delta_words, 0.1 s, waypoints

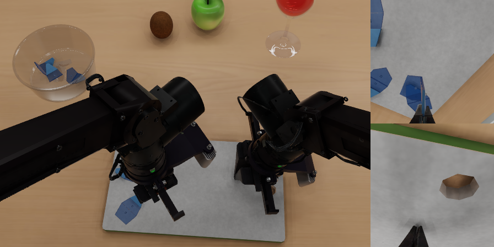R 68 698 273, -37 93 2, 9 5 -99, 0. L -77 640 233, 0 100 -1, 50 -1 -87, 1. Camera 722, -3 88 48, 100 4 0

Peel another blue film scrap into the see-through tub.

R right 2 down 14 near 2 tipright 2 L left 55 up 24 away 75 tipaway 3 ccw 10 tipright 1 close 1
